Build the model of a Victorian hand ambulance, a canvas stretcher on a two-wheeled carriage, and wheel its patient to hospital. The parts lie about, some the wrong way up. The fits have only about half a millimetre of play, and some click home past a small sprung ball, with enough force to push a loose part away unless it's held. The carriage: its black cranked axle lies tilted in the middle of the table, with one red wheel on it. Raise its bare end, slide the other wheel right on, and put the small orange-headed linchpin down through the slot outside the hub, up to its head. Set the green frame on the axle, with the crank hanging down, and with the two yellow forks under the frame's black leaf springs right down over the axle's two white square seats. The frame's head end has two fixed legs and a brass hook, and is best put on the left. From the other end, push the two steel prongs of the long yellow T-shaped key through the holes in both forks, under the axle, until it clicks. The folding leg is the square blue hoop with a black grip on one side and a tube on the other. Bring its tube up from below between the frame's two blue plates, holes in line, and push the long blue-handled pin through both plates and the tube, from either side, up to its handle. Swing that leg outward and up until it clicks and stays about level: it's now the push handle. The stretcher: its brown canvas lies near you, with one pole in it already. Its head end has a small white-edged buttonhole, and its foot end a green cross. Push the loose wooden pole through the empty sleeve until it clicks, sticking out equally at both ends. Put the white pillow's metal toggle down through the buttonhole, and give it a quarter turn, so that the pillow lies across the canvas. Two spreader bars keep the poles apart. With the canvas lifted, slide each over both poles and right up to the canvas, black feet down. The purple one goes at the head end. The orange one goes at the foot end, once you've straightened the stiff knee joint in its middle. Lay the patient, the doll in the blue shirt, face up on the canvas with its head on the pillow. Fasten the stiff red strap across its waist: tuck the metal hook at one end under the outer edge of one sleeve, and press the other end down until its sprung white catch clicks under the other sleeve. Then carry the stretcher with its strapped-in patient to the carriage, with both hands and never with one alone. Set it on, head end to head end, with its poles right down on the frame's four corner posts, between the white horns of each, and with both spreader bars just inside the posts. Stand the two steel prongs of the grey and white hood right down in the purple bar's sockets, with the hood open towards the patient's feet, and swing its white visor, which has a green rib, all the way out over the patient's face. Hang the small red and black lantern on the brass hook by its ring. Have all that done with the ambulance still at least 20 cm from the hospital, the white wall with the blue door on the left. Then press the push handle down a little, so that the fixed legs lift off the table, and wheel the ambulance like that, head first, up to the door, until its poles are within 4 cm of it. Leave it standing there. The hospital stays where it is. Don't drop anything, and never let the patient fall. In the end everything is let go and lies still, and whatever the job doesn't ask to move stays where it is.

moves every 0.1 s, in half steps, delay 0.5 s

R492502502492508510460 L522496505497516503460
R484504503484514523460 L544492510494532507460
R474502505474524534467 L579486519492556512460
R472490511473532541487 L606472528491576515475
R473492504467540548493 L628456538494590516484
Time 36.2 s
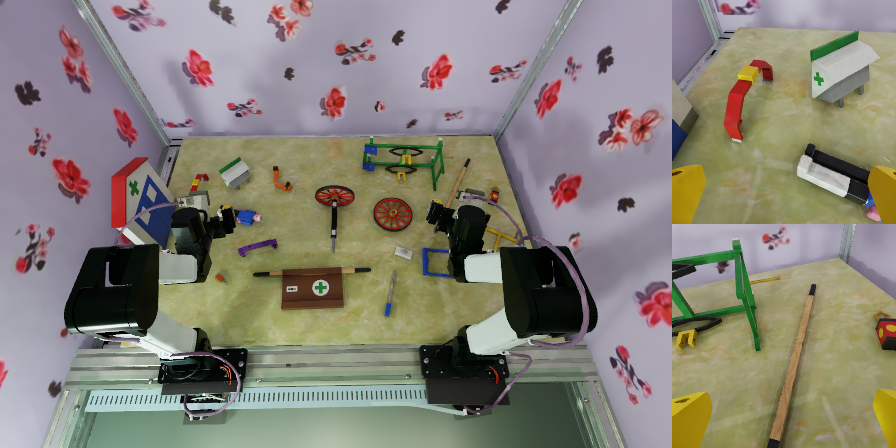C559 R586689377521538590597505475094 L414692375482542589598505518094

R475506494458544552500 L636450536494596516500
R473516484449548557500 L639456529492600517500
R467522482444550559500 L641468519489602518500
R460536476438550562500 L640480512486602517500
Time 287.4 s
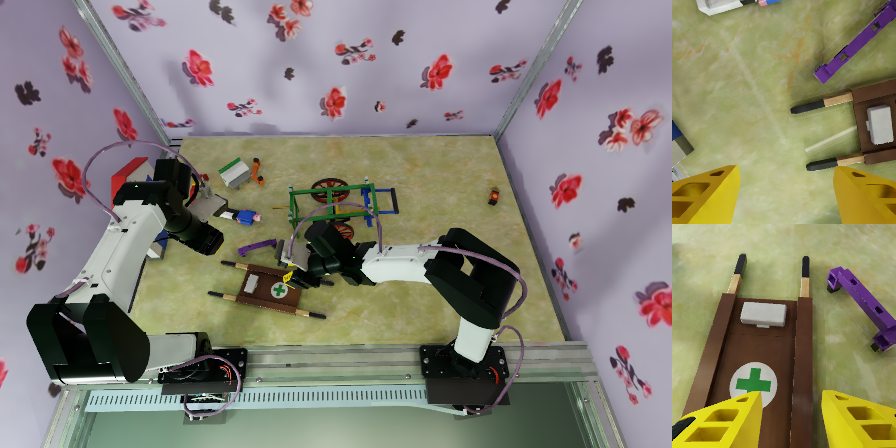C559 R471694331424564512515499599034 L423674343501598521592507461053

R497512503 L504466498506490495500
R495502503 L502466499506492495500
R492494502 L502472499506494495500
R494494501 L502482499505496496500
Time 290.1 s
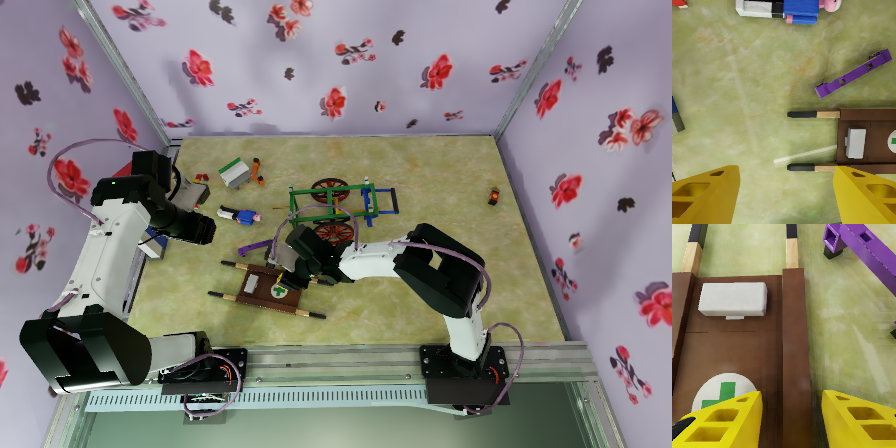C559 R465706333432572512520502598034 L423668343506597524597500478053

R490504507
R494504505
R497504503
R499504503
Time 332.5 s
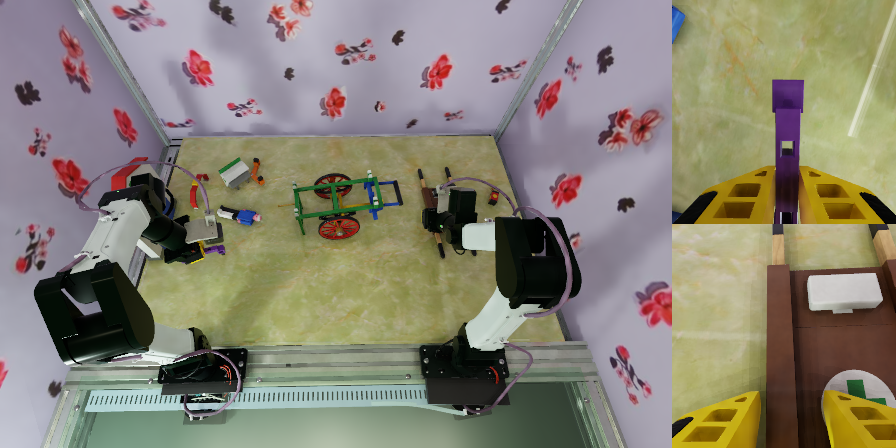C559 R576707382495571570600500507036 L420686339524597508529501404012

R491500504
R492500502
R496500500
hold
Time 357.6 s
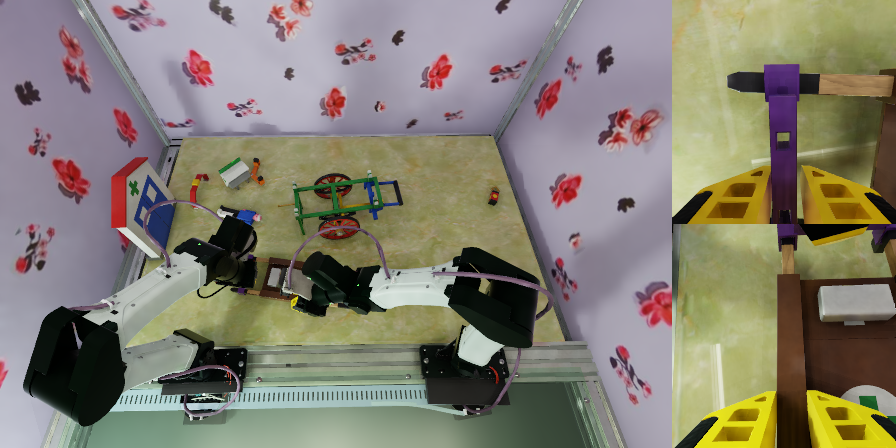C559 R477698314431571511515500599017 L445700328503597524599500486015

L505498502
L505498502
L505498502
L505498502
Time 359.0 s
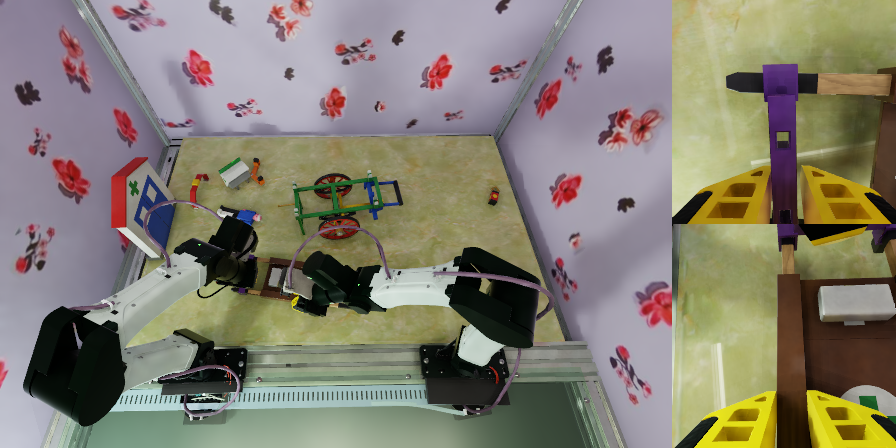C559 R477698314431572511515500599017 L446700328504597524599499485015

L479500507503494512489
L479500507503494512490
L479500507503494512490
L479498507503496512490
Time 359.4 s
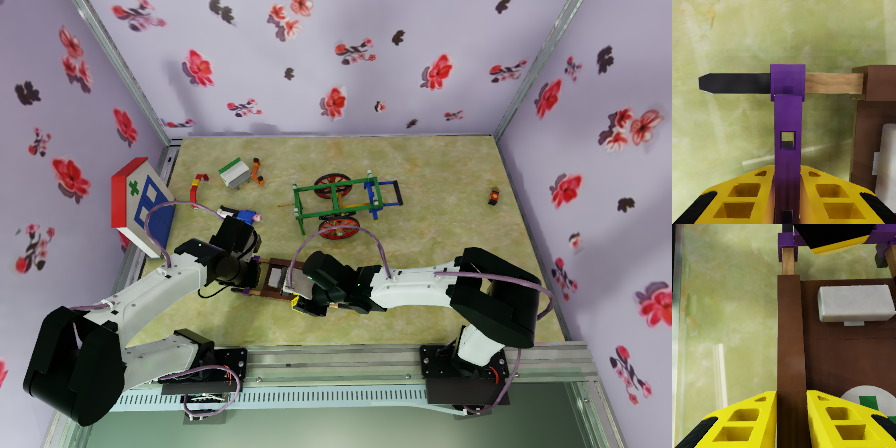C559 R477697314431572510515501599017 L449700328511597522598493483012

L481500507502496510490
L483500506502496510490
L485500505502496510490
L486500504502496508490
R501504497 L486502502502496508490
R501506497 L487502501501496506490
R501506497 L489504501501496506490
R503506497 L491504500
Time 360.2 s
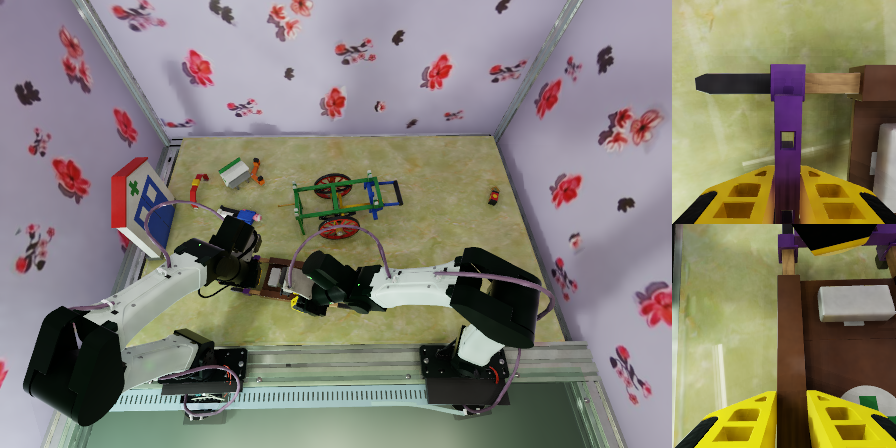C559 R477697314431571511516500599017 L449700328510597523598494483012

R503506497 L493502499
R503506497 L496502500
R503506497 L497502499
R503506497
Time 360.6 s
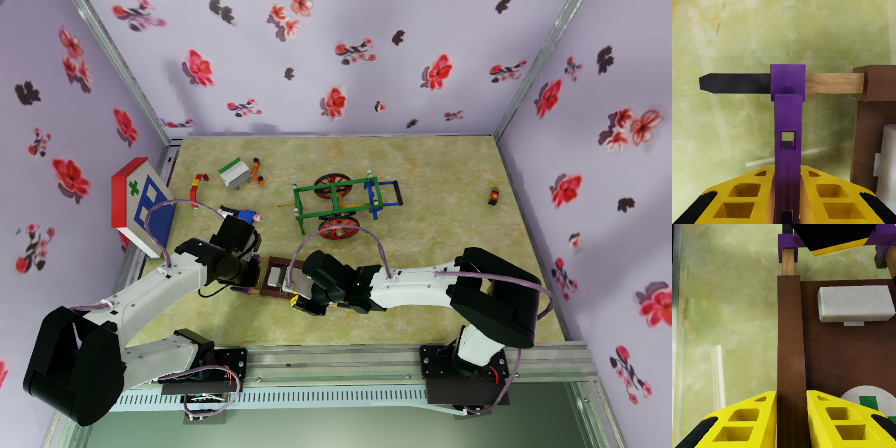C559 R477697314431571511516500599017 L448700329507597524599497483012

R501506497
R501506497
R501506497
R503504497
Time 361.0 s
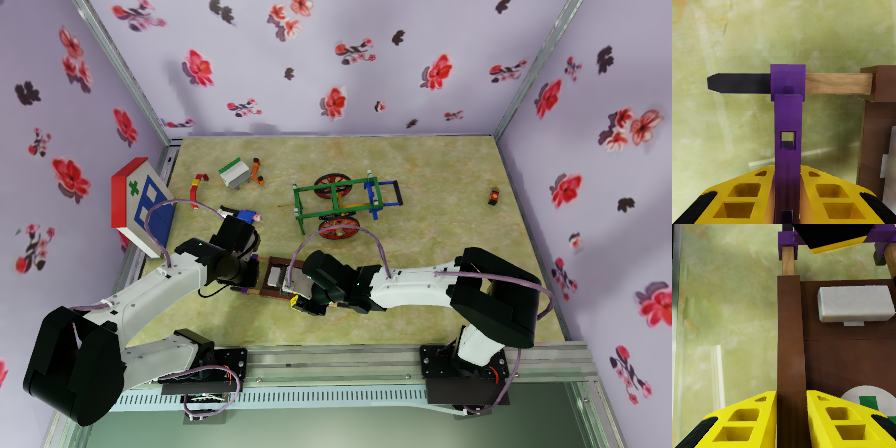C559 R477697314430571511516500599017 L447700329506597524599498484012

R503504497
R503504497 L505500502498500496514
R503504497 L513496505499502494500
R503504497 L519492509498502490500
R513514505498506492490 L537484509499506483491
R519518513498510490490 L550482508500508480490
R519518513498510490490 L556482503500508480494
R518518511498510490490 L559484499501508482500
R517518508498510490490 L558484497501508482500
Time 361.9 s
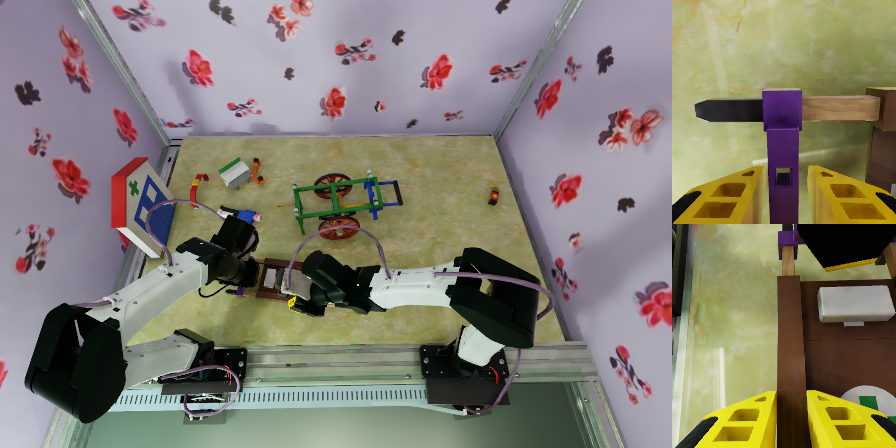C559 R475695312427568507510500600017 L445701329502597524599501486024

R514516507498508490490 L555484499501508482500
R511512506498506492490 L553484500501506482500
R510510502497504495490 L551486501499508483500
R505506502 L553486500500508485500
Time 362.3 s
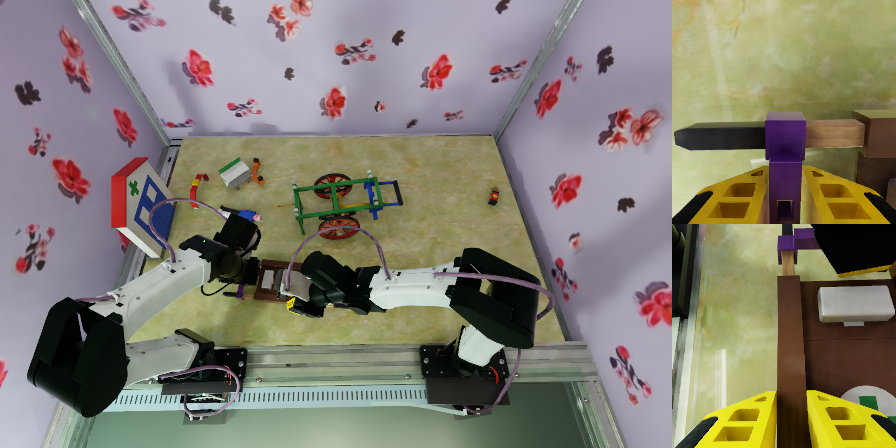C559 R475695312427568507510500600017 L448700329503597524599500487015

L547486501500508485500
L542484500501508484500
L536484501499508483500
L533484500499508483500
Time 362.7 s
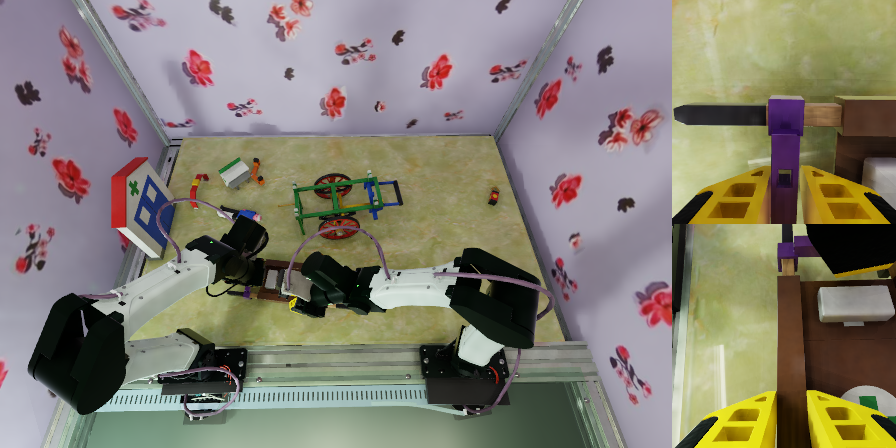C559 R476697313430571509513500599017 L451700329503597524599500487015

L535484499499510483500
L535486499499510483500
L532488498500510485500
L529490496498508486500
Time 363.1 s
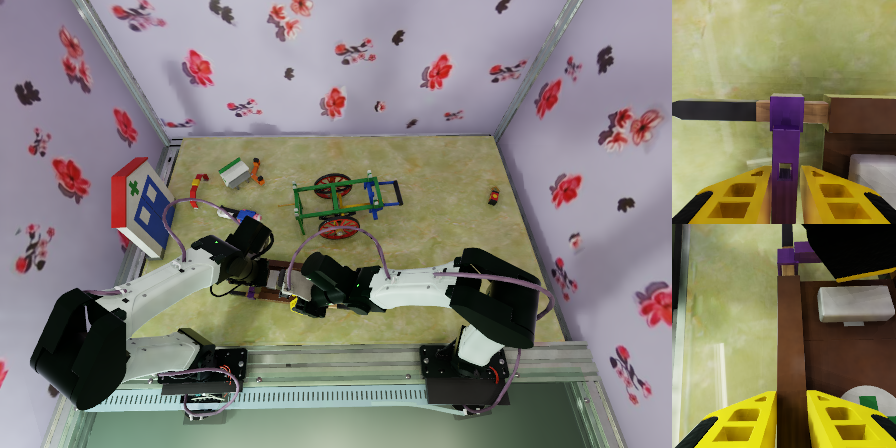C559 R477697313430571509513501599017 L452700329503597524599500488015

L522494494497506488500
L515494495498506492500
L509496496500504496500
L504498498
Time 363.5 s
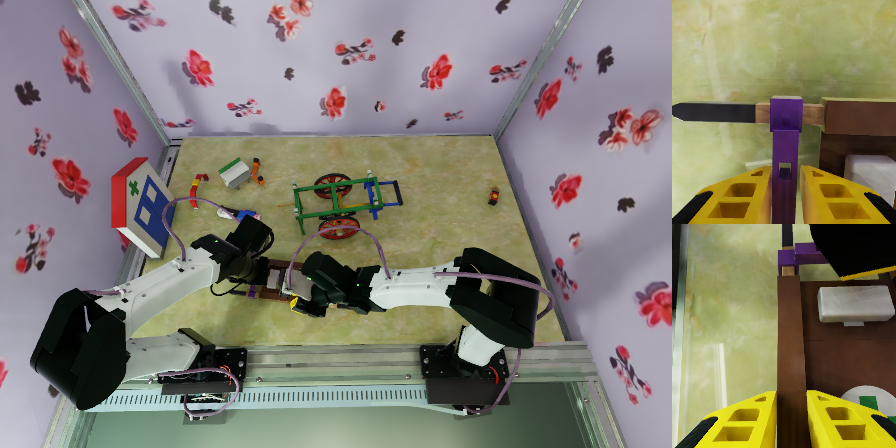C559 R477697313430571509514501599017 L454699330505597525599498487015

L504498498
L504498498
L504498498
L503498497
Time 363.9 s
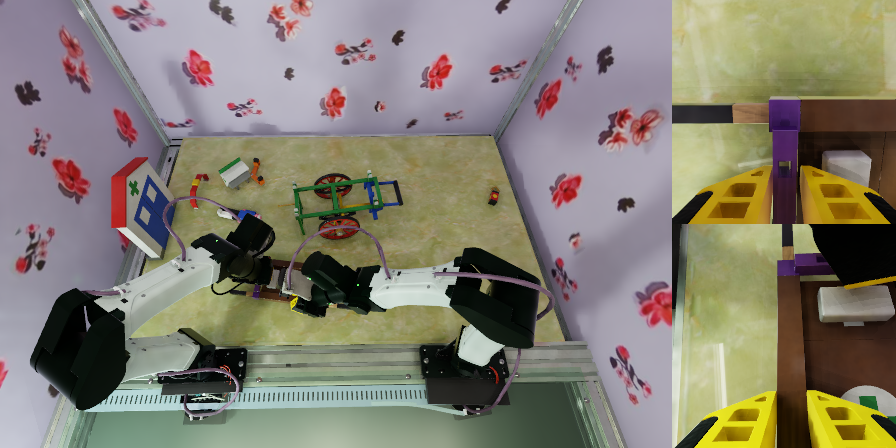C559 R477697313431571509514501599017 L456699330509597524599495486015

L503498497
L504498498
L504500498
L504502498
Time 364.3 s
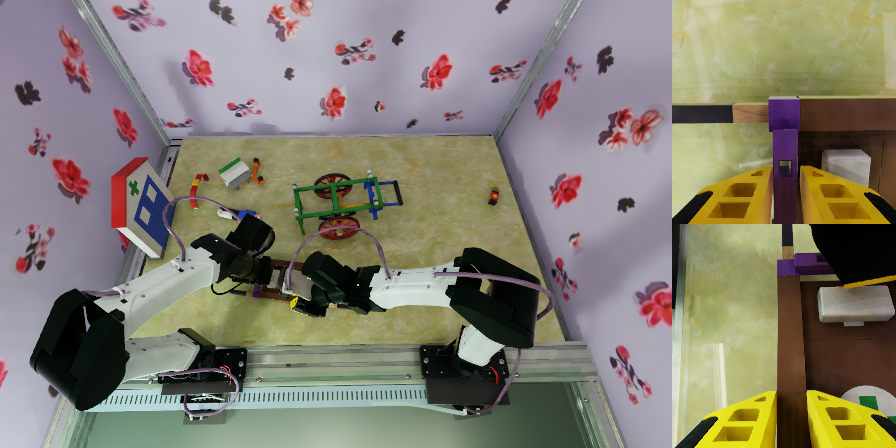C559 R477697313431571509514500599017 L456699330509597524599495485015

L504502498
L503502497497500499507
L503502497497500499507
hold
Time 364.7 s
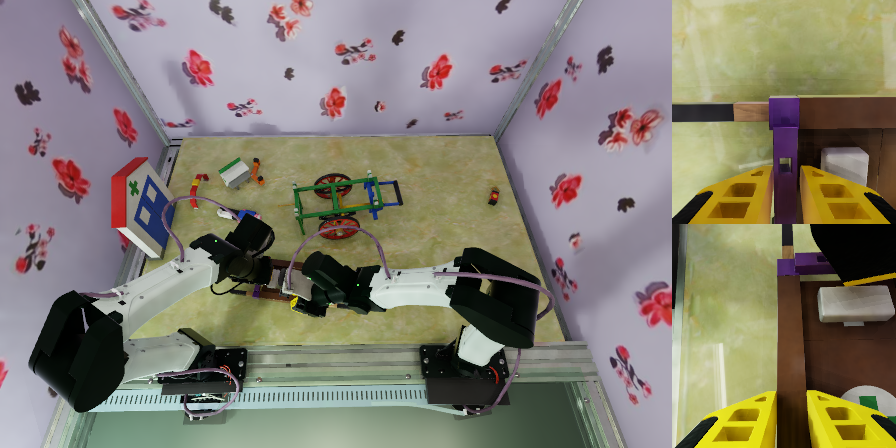C559 R477697313431571509514500599017 L456698330509596525599494485015

L496502500
L496502500
L496504500
L496502500
L496502500
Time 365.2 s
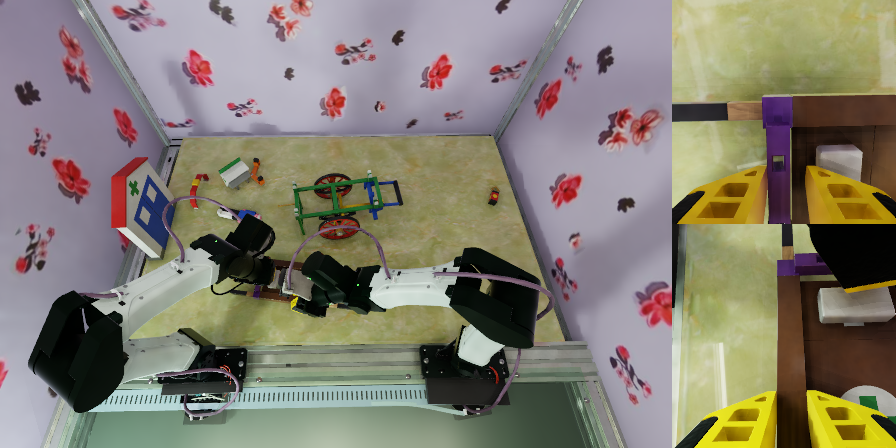C559 R477697313431572509514501599017 L457698329511596524598493484021

L495480494
L492458488
R526502495503488507490 L483436488
R555506490504476514490 L473424490
R559508488503474512490 L471444494
R551500485504474514490 L446458498496500511500
R525484482507472519490 L429464504494502516500
R528492478505472520490 L419452515498504514500
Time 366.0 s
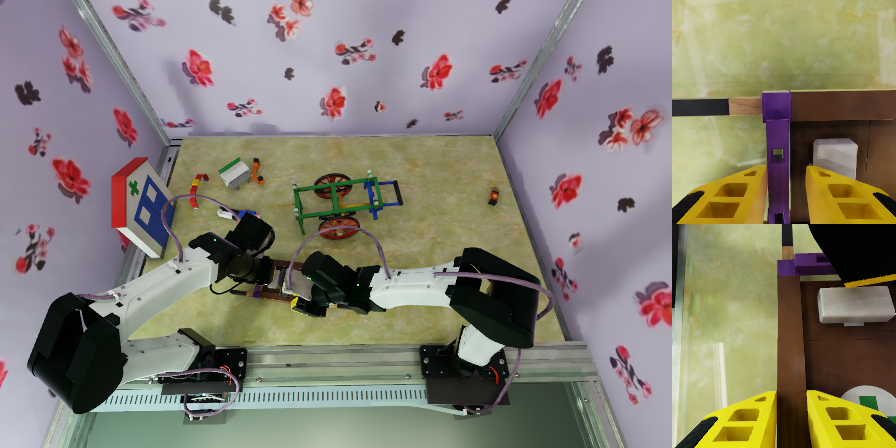C559 R478698313430571508513501599017 L458692329513596525598491483022

R522498481505478515490 L424448517500506513500
R510498484504482514490 L431454512498510514500
R500498485503486512490 L440462503495510513500
R500500487502490508490 L449472499495510513500
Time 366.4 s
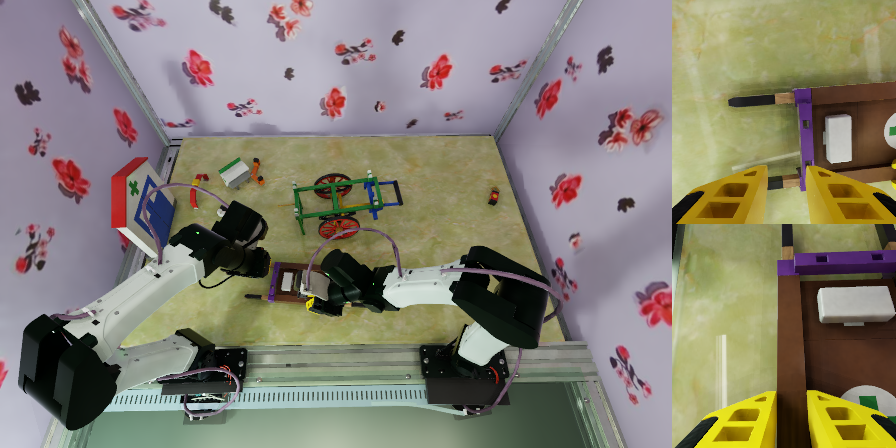C559 R486702313428570503506501600017 L454685330514596525598490485022

R505510487500492504490 L456484496492508512500
R509516487498492501490 L463490495492506512500
R509518487498492501490 L466494498492504510500
R509516487498494501490 L469496499492504510500
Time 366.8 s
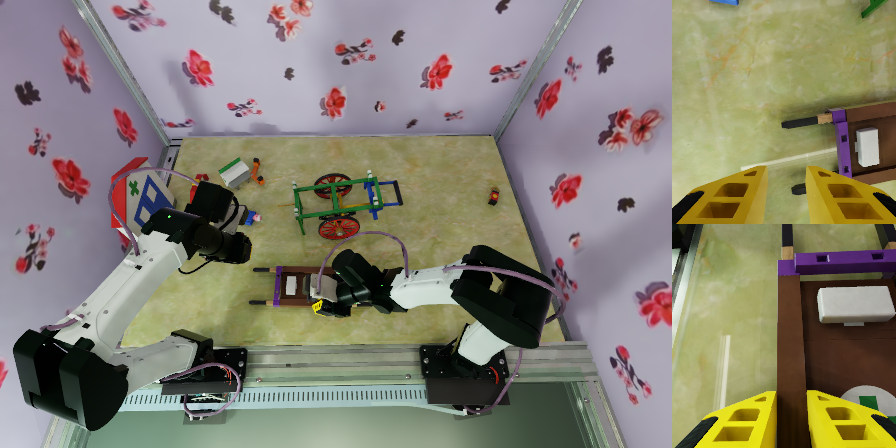C559 R488703313425566500499499600017 L445675336513595528598492484022

R509514487498494501490 L471496498492502510500
R509512487498494501490 L472496497493502510500
R509512487497494499490 L472496497493502510500
R509512487497494499490 L472498497493500508500
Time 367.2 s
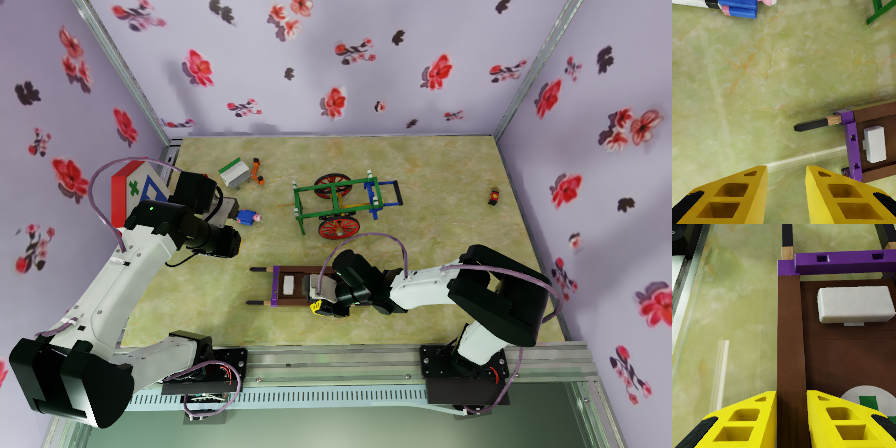C559 R488704313424565500498498600017 L440671337512595528598493481022

R511512486497494499490 L477502497493500508500
R511510486497494499490 L480506496493500508500
R511508486497494499490 L484506494493500508500
R511510486497494499490 L484506494493498508500
